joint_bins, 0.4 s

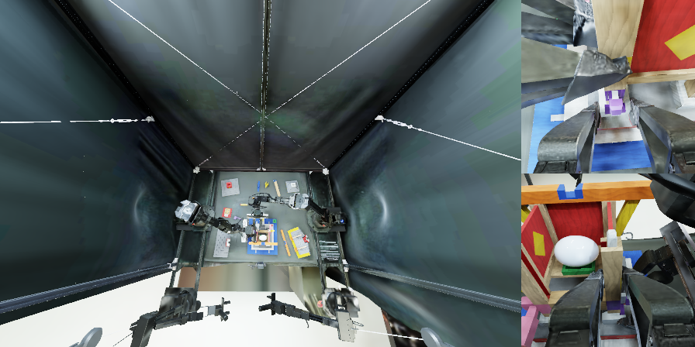R joints -14 40 -12 71 93 -120, -93 24 133, -97 0 -26, 1 100 -1, 15. L joints -20 8 45 -45 -22 32, -99 40 59, -4 -80 -60, -100 4 0, 29. Camera -180 15 1234, 43 -1 -90, 1 -100 1

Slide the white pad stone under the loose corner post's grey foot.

128 126 129 129 127 127 133 128 128 128 128 128 128 176
